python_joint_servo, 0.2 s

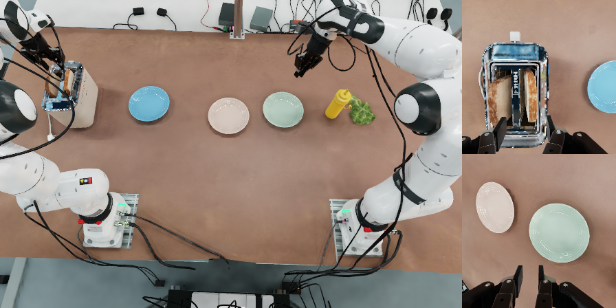R joints 10 19 8 -98 21 103 -16, 534 -256 259, -31 32 -90, 36 -83 -42, 25. L joints 13 0 8 -118 1 115 15, 504 722 296, -2 2 -100, 8 -100 -2, 56. Camera -188 19 1185, 36 0 -93, 2 -100 1
right.servo_j([0.172, 0.335, 0.145, -1.703, 0.372, 1.804, -0.272])
right.gripper.move(0.025)
left.servo_j([0.230, -0.007, 0.145, -2.055, 0.017, 2.014, 0.269])
left.gripper.move(0.056)

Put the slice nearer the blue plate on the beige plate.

right.servo_j([0.207, 0.532, 0.204, -1.594, 0.442, 1.893, -0.361])
right.gripper.move(0.024)
left.servo_j([0.236, -0.011, 0.150, -2.069, -0.007, 2.038, 0.308])
